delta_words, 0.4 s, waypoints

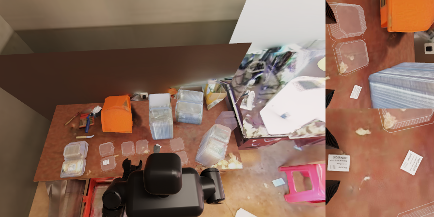R -80 1413 264, -3 99 17, 100 5 -7, 50. L -244 1303 276, 11 61 78, 99 -2 -12, 94. Camera 1497, -2 87 49, 100 2 0

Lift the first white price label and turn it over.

R left 9 down 60 near 10 tipnear 10 cw 3 tipright 2 close 1
